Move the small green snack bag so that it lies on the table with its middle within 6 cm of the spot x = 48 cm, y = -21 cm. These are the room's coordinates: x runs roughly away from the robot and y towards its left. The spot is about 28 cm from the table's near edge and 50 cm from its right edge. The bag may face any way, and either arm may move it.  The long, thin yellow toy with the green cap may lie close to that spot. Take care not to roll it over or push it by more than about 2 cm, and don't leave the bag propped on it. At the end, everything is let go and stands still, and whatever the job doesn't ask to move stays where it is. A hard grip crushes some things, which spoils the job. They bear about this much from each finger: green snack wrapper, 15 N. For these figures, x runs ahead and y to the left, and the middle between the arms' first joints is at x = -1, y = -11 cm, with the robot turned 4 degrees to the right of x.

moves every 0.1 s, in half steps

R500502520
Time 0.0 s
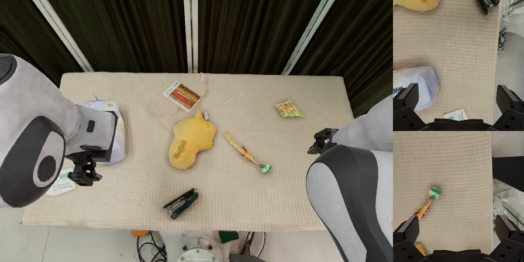C568 R569639280499600500490500400085e560554162 L444640289502600498495498400085e436554171

R501504541
R500508569
R500514592
R498518588
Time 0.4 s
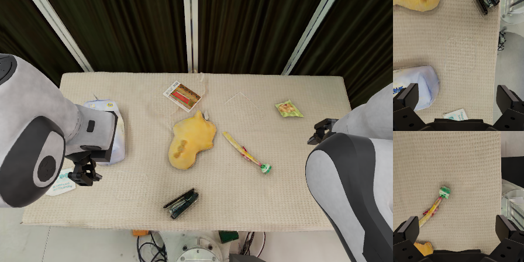C568 R570638287499600503490502401085e561552168 L444640289502600498495498400085e436554171

R496522596494500500500
R493522602494500500500
R491520606
R491518609
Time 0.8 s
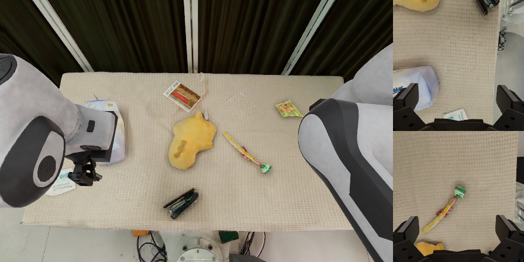C568 R570640298499600502491502400085e562548180 L444640289502600498495498400085e436554171

R491518612
R491518612
R491520612
R490520613
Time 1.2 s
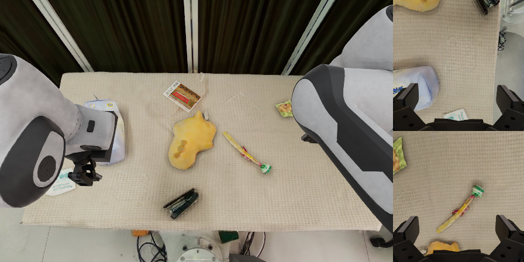C568 R570641314499600501492501400085e563546198 L444640289502600498495498400085e436554171

R491520612
R490520604
R490518593
R490516579497504497500
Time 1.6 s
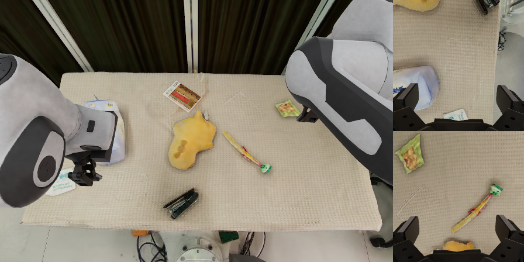C568 R570643326499600501492501400085e564547210 L444640289502600498495498400085e436554171

R490514565
R491512548
R494510539
R495508532497504497500
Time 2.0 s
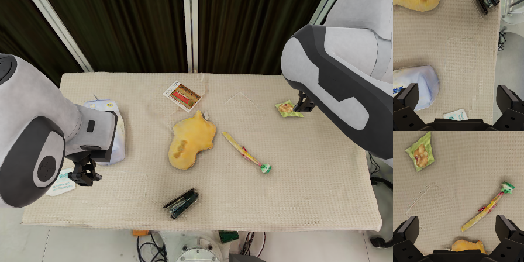C568 R569644334499600502492502400085e565549217 L444640289502600498495498400085e436554171

R497508528496504496500
R497508525496504496500
R495510524496504496500
R495510524494504497500
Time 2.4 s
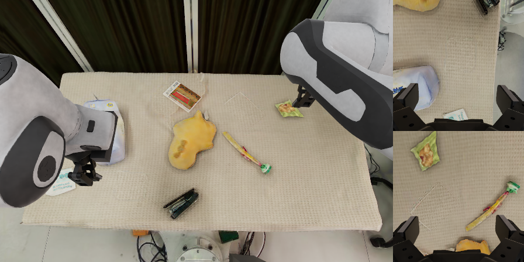C568 R569644338499600502492502400085e565550220 L444640289502600498495498400085e436554171

R495510521494504497500
R495510515494504497500
R496510510496504496500
R497508506496504496500
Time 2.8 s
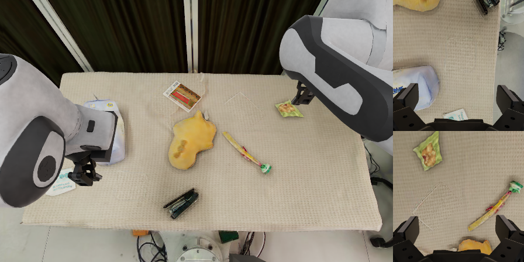C568 R569644340499600502492502400085e565551222 L444640289502600498495498400085e436554171

R496508504496504496500
R497508503496502496500
R496506504
R497506503
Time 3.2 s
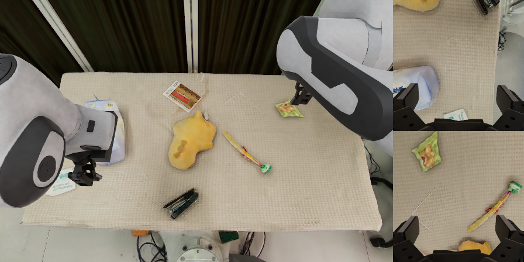C568 R569645340500600501491501400085e565551223 L444640289502600498495498400085e436554171

R500504503
hold
hold
hold
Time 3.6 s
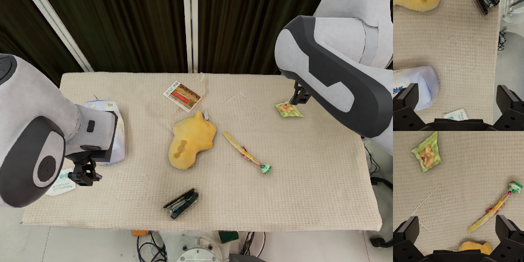C568 R569646340500600500491500400085e565551224 L444640289502600498495498400085e436554171

R501498499
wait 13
R513512504500516500500
R522526512500532500500
R536548523500544500500
R546568536500550500500
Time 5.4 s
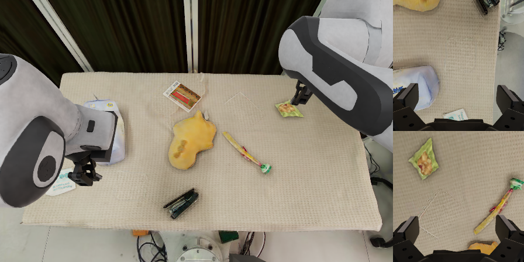C568 R572648341501600499476500403085e566552226 L444640289502600498495498400085e436554171

R538564536501538501500
R539570543501534501500
R539572549503534500500
R537568550503534500500
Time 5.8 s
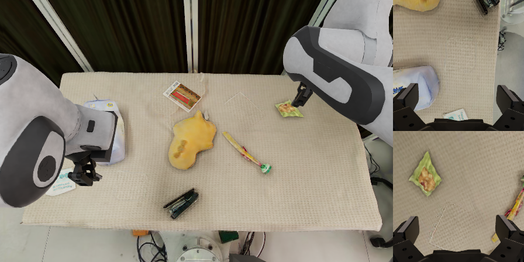C568 R579657344501600499458499409085e567555232 L444640289502600498495498400085e436554171

R540574553503536500500
R541578554503538500500
R540574553504536501500
R539580552503538503500
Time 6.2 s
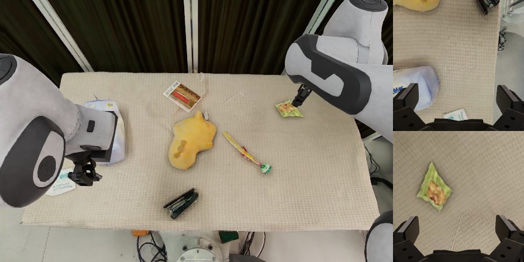C568 R586667349502600498442500418085e569559240 L444640289502600498495498400085e436554171

R537584550503540503500
R532580547503536503500
R525576546504536504500
R518568541504534504500
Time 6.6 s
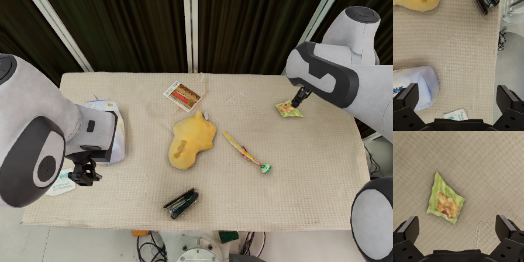C568 R591678352502600498429500430085e571564247 L444640289502600498495498400085e436554171

R511558537504530504500
R509548533506526503500
R504536530506520503500
R502530526506520503500
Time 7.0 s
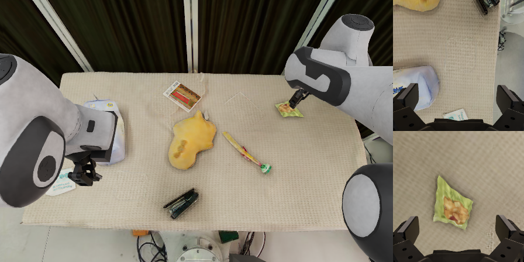C568 R593684354502600498422500438085e571568251 L444640289502600498495498400085e436554171

R501528524504520504500
R500528523506522503500
R501528524506522503500
R500530523506522503500
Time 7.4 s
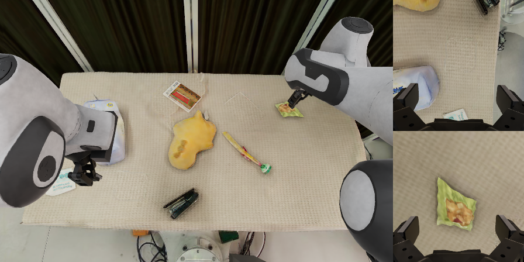C568 R594687355502600498416500446085e572569252 L444640289502600498495498400085e436554171

R498530524506520503500
R497524523504516501500
R495518521504510501500
R493514521504506501500
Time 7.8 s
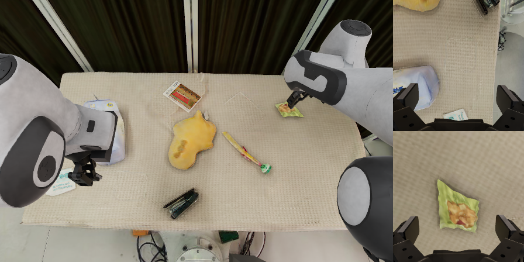C568 R595689355502600498413500451085e572570253 L444640289502600498495498400085e436554171

R494510520504504501500
R494510520504504501500
R495510518504504501500
R495512515
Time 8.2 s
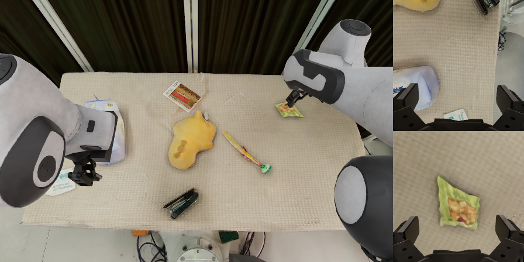C568 R595689356501600499412500452085e571571254 L444640289502600498495498400085e436554171

R497510511
R497506506
hold
hold
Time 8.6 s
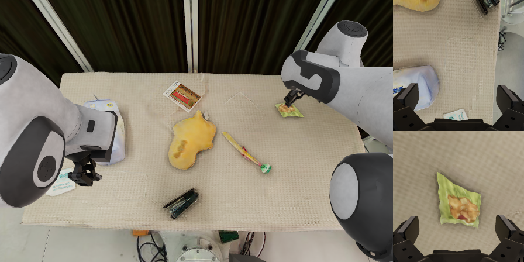C568 R594691358501600499412501452085e571572255 L444640289502600498495498400085e436554171

R501496499
R500496497
R500496497
R499498496
R499498496
R499498496
R499498496
R499498496
R499498496
R499498496
R499498496
R499498496
R499498496
R499498496
R497516497
R494536497499502501500
R493564498
R493580504
